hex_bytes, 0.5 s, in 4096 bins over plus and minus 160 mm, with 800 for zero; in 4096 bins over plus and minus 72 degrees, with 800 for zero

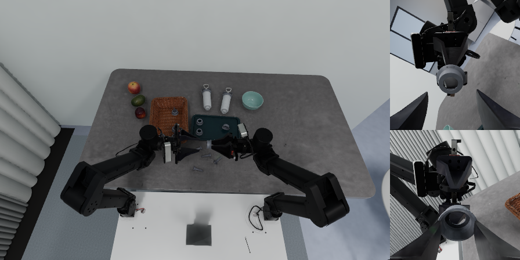R 77 714 385, -100 0 4, 3 51 86, 31. L 12 714 386, 100 1 -4, -2 86 -50, 47. Camera 953, 1 84 54, 100 -1 0

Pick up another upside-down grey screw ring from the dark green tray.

7FA7FC8038027FE802FFF7EE7F49A37ED85B801735
